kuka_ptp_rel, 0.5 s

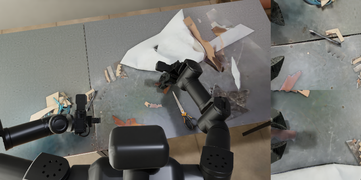R joints -53 -22 60 -48 2 20 60, 555 -158 39, 7 38 -92, 98 -19 -1, 29. L joints -66 75 -103 -130 118 15 58, 314 245 110, 30 0 -95, 0 -100 0, 70. Camera 1 2 1297, 38 -1 -93, -1 -100 0

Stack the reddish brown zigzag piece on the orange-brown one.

R: PTP_REL {A1 -1.27, A2 0.03, A3 3.01, A4 6.49, A5 2.01, A6 -11.60, A7 2.52}
R: GRIP(0.0)
L: GRIP(70.3)
